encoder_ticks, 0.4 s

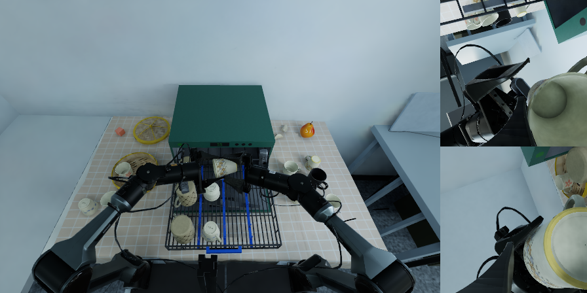R joints 29 69 -54 85 37 15, 256 -14 338, 39 90 -22, -34 -8 -94, 90. L joints -28 69 -61 -68 42 -82, 256 19 339, 36 -88 -32, 91 24 34, 64. Camera -97 12 897, 62 0 -78, 2 -100 2
2383,2838,1431,3010,2469,2214,90,1734,2839,1359,1278,2522,1110,64

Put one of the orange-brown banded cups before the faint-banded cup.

2385,2845,1426,3015,2461,2208,90,1734,2839,1359,1278,2522,1110,53
